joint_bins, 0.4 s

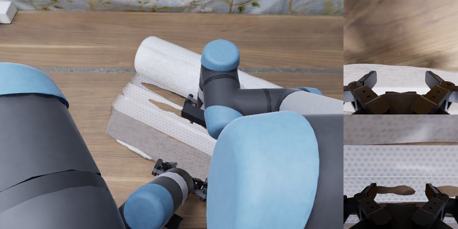R joints -178 -62 109 -138 -90 -150, 561 -97 10, 1 0 -100, 47 88 0, 85. L joints -239 -59 144 -209 -72 155, 424 -46 12, 55 -30 -78, 48 88 -1, 85. Camera 109 -3 790, 53 1 -85, 1 -100 0

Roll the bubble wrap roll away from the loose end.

128 125 127 132 128 128 255 128 121 128 134 128 128 255
